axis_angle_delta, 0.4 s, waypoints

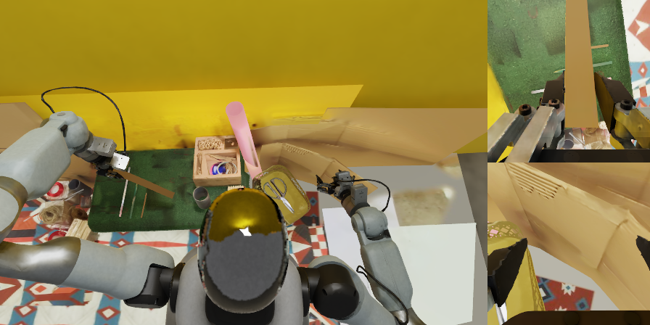R 416 -335 148, 77 21 -60, 27 -96 1, 92. L 335 417 270, -3 -13 -99, -98 19 0, 25. Camera -2 6 1232, 38 0 -92, 3 -100 2

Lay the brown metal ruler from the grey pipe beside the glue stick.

left position: -1.4 4.9 -3.9; rotation: -0.34 -0.02 0.94 26.1; gripper: 0.0
